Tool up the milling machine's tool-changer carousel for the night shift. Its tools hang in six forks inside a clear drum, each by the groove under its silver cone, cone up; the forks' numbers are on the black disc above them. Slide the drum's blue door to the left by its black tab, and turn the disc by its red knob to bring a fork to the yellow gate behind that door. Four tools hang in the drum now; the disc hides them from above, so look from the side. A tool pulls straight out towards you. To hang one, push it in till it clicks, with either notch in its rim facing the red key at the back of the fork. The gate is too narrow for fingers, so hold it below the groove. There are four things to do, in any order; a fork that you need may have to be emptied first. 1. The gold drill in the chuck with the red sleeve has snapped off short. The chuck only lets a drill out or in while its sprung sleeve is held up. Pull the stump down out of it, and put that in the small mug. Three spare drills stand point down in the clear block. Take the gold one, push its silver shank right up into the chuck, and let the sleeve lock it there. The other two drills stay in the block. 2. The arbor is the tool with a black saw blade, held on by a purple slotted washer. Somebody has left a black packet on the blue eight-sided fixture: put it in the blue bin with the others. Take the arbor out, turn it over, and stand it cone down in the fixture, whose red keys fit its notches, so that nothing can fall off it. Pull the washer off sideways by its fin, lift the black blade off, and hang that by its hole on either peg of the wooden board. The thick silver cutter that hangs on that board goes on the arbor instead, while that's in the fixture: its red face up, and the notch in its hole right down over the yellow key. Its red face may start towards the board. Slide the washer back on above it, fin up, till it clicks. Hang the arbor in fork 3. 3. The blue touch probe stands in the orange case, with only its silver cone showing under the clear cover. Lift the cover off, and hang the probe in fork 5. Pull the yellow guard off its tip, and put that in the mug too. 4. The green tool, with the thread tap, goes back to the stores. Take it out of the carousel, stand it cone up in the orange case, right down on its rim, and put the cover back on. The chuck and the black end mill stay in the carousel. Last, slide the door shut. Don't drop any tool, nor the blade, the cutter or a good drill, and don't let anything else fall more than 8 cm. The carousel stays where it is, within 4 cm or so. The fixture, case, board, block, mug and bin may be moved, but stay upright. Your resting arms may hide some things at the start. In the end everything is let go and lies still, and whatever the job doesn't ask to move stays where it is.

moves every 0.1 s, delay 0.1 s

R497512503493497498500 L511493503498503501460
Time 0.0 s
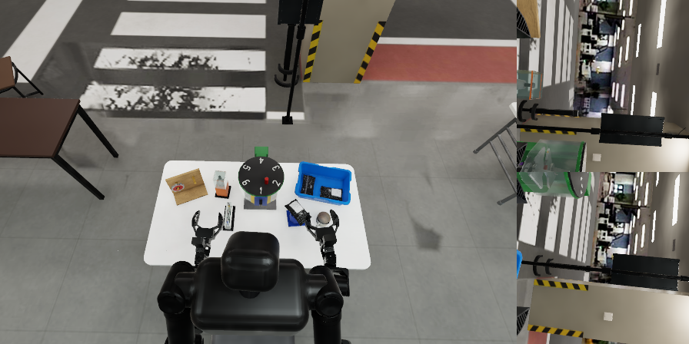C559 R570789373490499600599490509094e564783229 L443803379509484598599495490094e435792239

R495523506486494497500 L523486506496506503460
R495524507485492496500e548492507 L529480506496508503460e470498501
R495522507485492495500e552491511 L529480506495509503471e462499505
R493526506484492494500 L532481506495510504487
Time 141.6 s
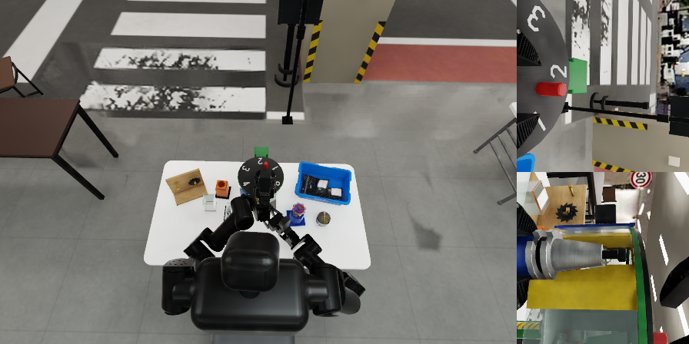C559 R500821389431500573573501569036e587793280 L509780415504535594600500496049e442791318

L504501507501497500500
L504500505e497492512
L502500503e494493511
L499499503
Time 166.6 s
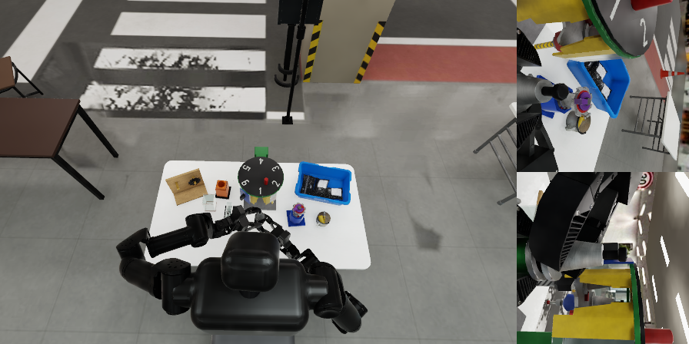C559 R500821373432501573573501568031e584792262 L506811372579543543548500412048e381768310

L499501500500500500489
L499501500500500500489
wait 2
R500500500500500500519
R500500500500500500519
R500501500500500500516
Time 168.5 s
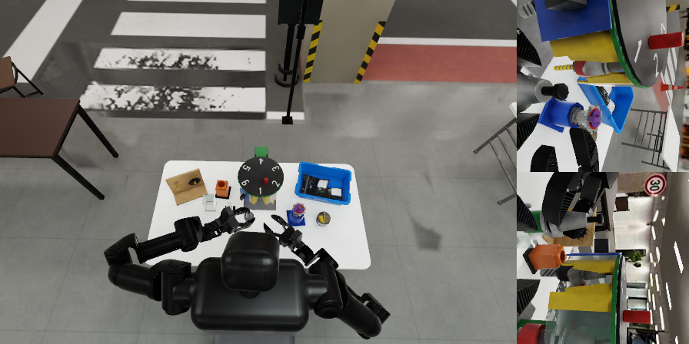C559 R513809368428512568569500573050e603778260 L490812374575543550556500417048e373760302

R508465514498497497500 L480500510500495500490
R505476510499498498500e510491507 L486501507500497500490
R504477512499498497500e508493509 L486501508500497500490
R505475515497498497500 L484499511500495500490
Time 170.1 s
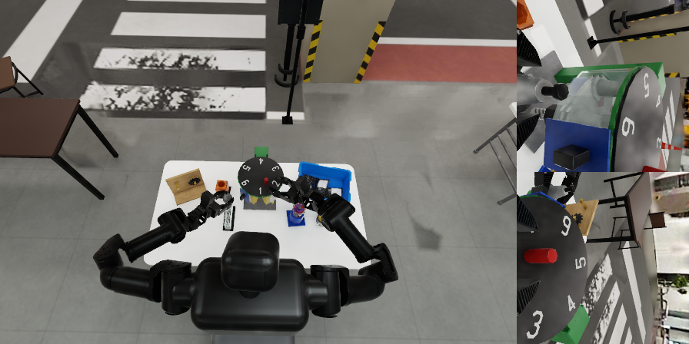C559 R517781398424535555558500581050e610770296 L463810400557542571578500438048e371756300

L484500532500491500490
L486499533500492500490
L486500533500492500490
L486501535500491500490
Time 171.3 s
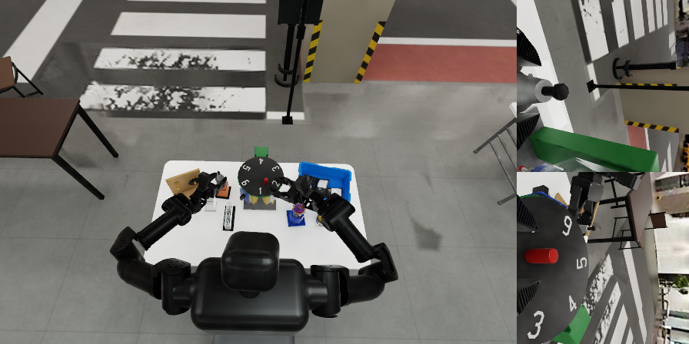C559 R517781398424535555558501581050e610769296 L451813428537543583591500459048e380765310

L498503511
L497503509500498500490
L497501509
L498501508500498500490
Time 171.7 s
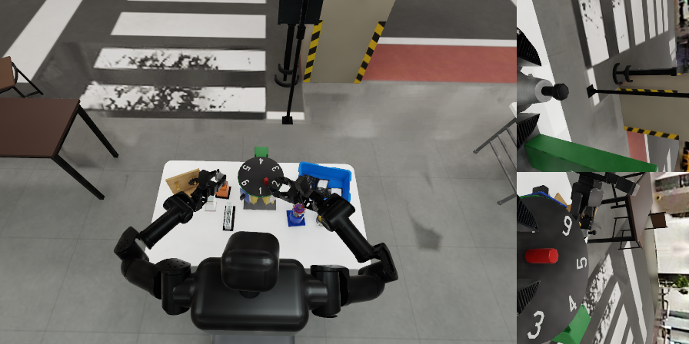C559 R517781398424535555558501581050e610769296 L450814432535543584592500462048e382767312

L498501508500497500490
L499501507
L500500505
L499499503
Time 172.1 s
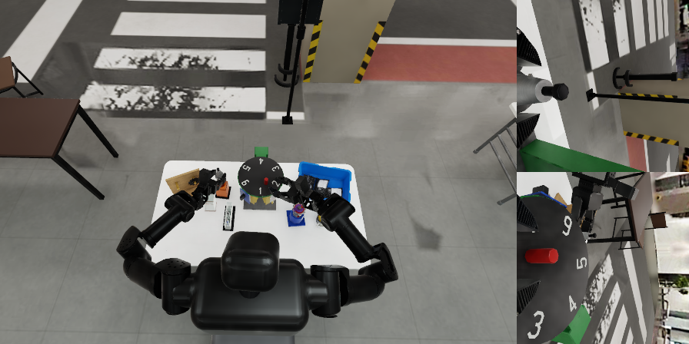C559 R517781398424535555558501581050e610770296 L450815434533543584593500464048e384768313

hold
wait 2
R494504505 L500511501
R487507510 L500522501
R483508512 L501533498
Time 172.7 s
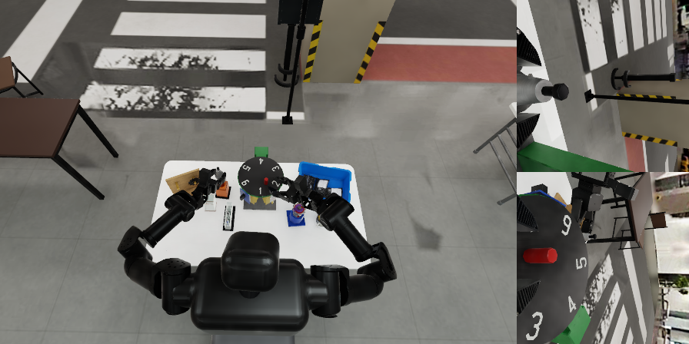C559 R514782400424535554558501581050e608771298 L450818435533542585593500464048e385770313

R484507513 L500535498
R487506511 L500530498
R489505509 L500526498
R493503506 L500523499
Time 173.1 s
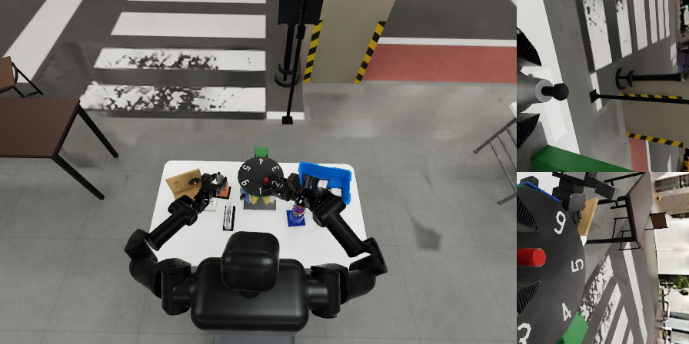C559 R508785404423535554558501581050e603774303 L450830435533542584593500464048e389774313

R496502504 L500523499
R500501503501501499463 L500518499
R501500502500501500463 L500514498
R500500501500500500472 L500511499
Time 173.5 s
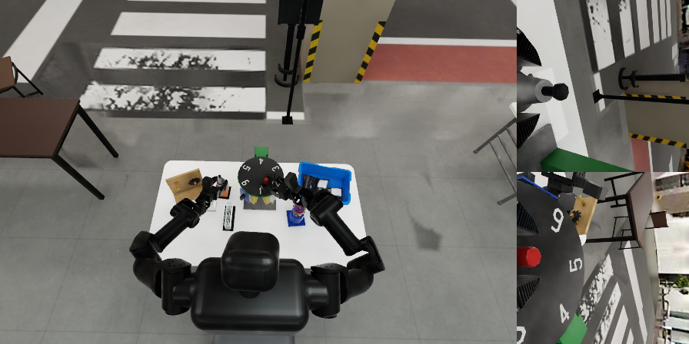C559 R507786405424535555559501581024e601775304 L450836435533542584593500464048e392777313

R500499500500500500489 L501511499
R492499497500500500494 L501507498
R484499495501500500494 L501504498
R477499495500499500494 L501502499
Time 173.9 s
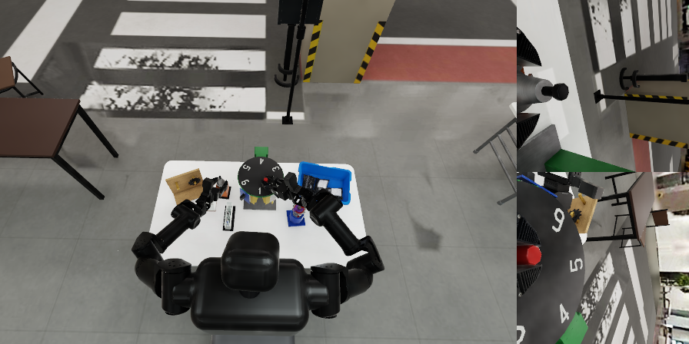C559 R505785405425535556559500580019e600776305 L450838435533542584593500464048e393778313

R476500497500499500504 L501502499
R478499503 L501502499
R480499506 L501501499
R482499510
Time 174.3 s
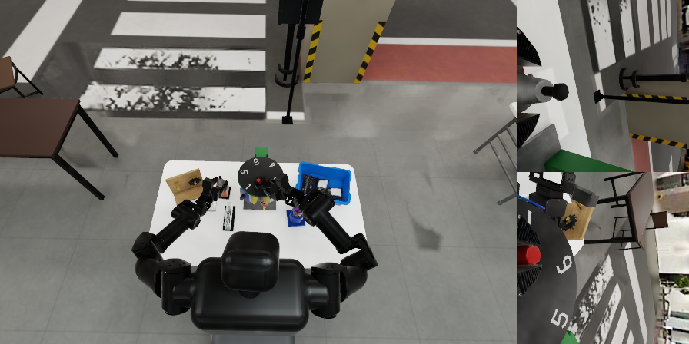C559 R496786405424535555559500581019e595778309 L450838435533542584593500464048e393778313

R483499512
R486499515
R490499515
R494499511
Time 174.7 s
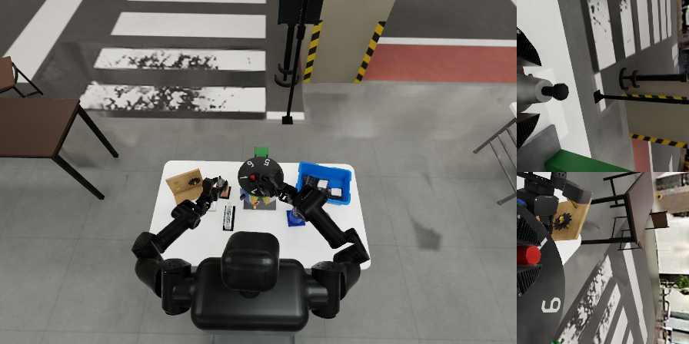C559 R490786410424535555559500581019e589779314 L450838435533542584593500464048e393778313

R496499510
R498499510
R498499509
R499499509
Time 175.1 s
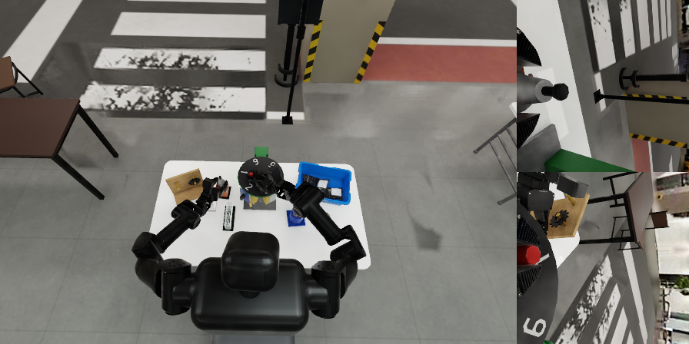C559 R489786413424535554558501581019e587778317 L450838435533542584593500464048e393778313

R499499508
R500499508
R500499508
R500499506
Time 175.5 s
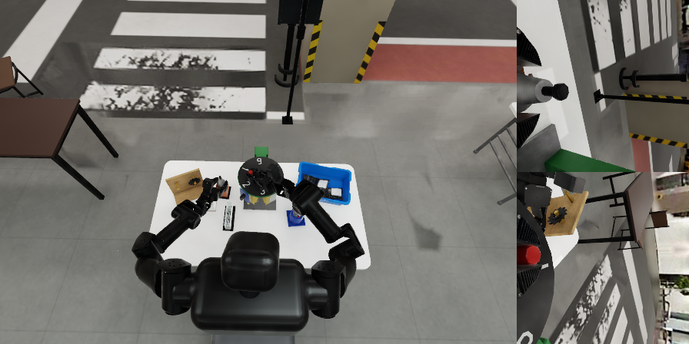C559 R489786416424535554558501581019e586778318 L450838435533542584593500464048e393778313

R500499503
hold
hold
hold
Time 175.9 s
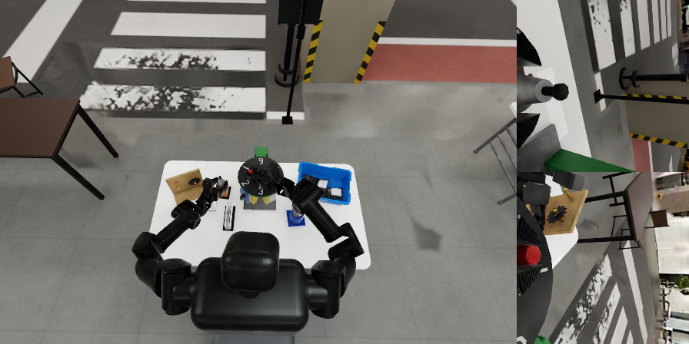C559 R489786416424535555559500581019e586778319 L450838435533542584593500464048e393778313

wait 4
R500499500500500500529 L500501500500501500521
R500499500500500500529 L500500500500501500521
R501501500500500500524 L498500500500500500517
R501501500500500500509 L498499501501500500507
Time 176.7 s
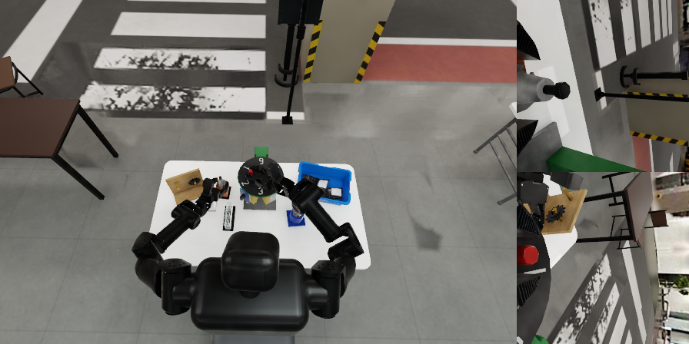C559 R489785417424535555559500581045e586778319 L451839434534543584593499463066e392777313

R508496495 L495495492
R514490490 L491491483
R517485488 L490489478
R517484488 L492489478
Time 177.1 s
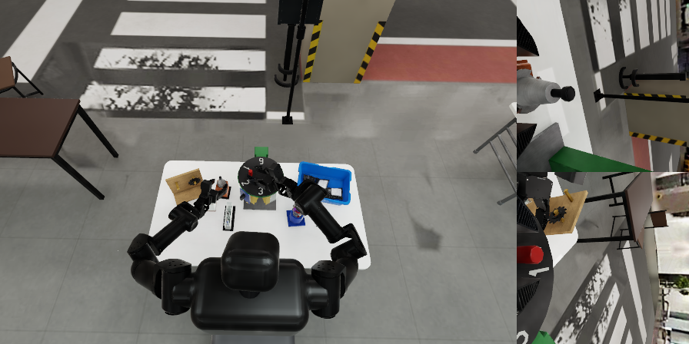C559 R494781413424535555558500581047e590777315 L447835428533542584593500463067e387775308

R520486484501505500507 L492494474502498499521
R523487479502510501507 L490498471504495499521
R522491473502510501505 L490504467504494499517
R523494473503511500500 L490504468504494499507
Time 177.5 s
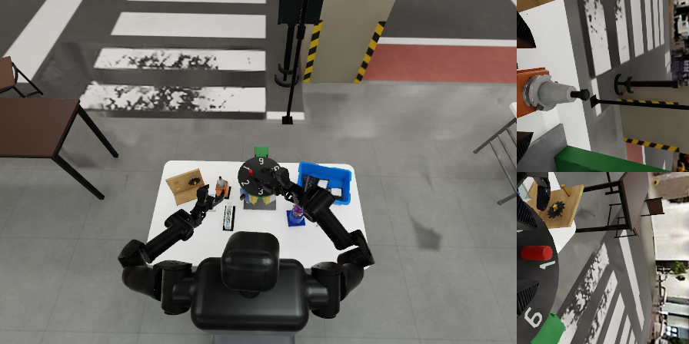C559 R503776405432533566569498572053e596779305 L443834417527536589596501471088e382774300

R522499473503512500500 L490506467504494498500
R521504471503511501500 L490506468504494498500
R520509472503512501500 L488510468505493498500
R521513474502513500500e502509453 L488511470506493498500e504511476
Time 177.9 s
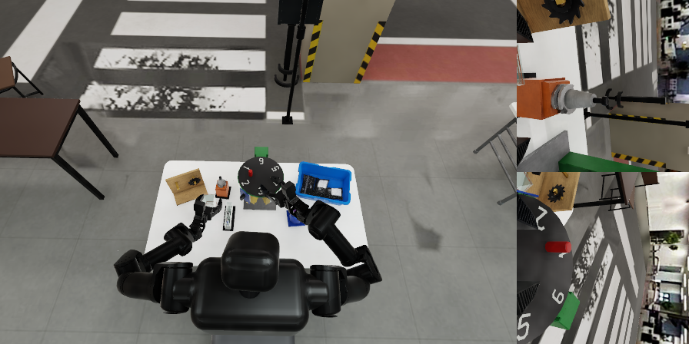C559 R512777396444529577580495560053e599782291 L438834407519529594598501479088e381776293

R518518474502512501500 L487519472505492499500
R517520476503512501500 L485521475506491498500
R515527477502512500500 L486525481506491498500
R513529478501512501500 L486530485505491498500
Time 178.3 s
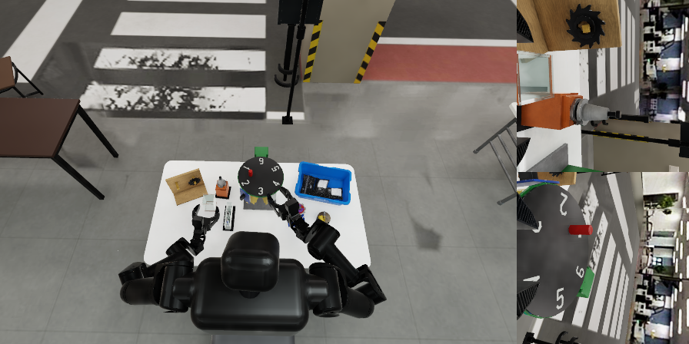C559 R520784388459524588590493543053e599784274 L433842397508520598600500491088e385781286

R512532480501512501500 L492519492503495499500
R511533482501512501500 L496508497
R511536485501512501500 L499499501
R511536487501513501500
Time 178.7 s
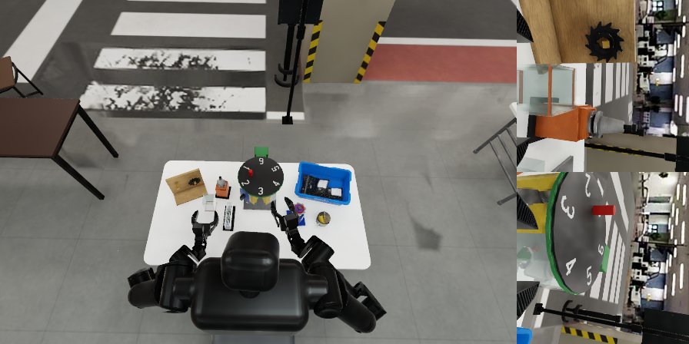C559 R526795382476520595596492526053e596785260 L431847395504518598600499496088e390786284

R512537489501513501500
R511536490502513501500
R512537493502514500500
R512538494502515501500
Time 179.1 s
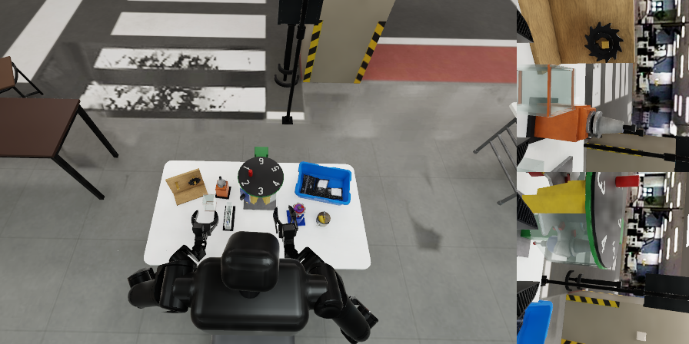C559 R532808379496515599600492505053e587788253 L431847395504517598600499496088e390786284

R513536496502516501500e464514492
R513536498502516501500
R514535500503517501500
R515535502504517500500
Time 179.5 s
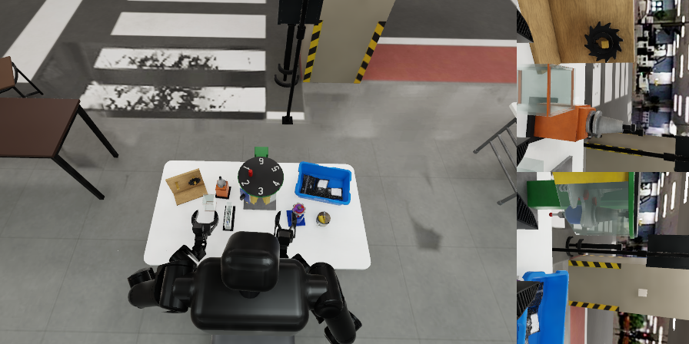C559 R539823378523509597597495477053e571795253 L431847395504517598600499496088e390786284

R515533505503517500500
R516531506503517500500
R510518505502511500500e493508526
R509516505502510500500e500506529
